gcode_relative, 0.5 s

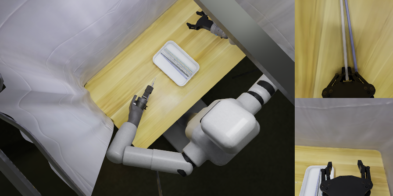R 471 -325 332, 81 8 -58, 12 -99 2, 72. L 331 195 9, 1 -1 -100, -94 -33 0, 7. Camera 295 177 1457, 3 -3 -100, -68 -73 0

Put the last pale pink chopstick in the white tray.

T2 G91 G1 X-2.2 Y0.6 Z60.0 A0.3 B0.4 C0.0 S0.0
